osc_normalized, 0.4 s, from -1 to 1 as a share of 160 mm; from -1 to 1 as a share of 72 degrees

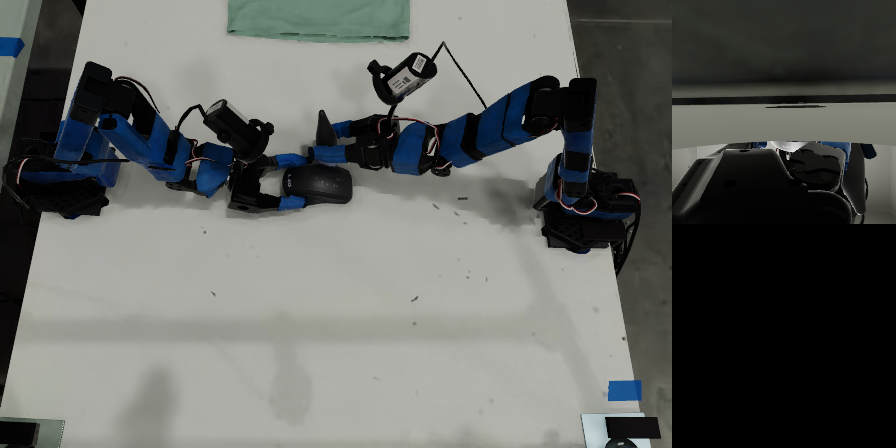R 59 2 50, 19 93 -31, 91 -28 -30, 35. L -1 35 20, -3 -95 -32, 100 -4 2, 49. Camera -276 -16 657, 34 0 -94, 7 -100 3

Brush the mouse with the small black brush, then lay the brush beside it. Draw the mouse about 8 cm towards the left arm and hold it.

[0.101, -0.003, 0.020, -0.046, 0.013, -0.018, 0.66, 0.000, 0.000, 0.000, 0.000, 0.000, 0.000, 0.40]
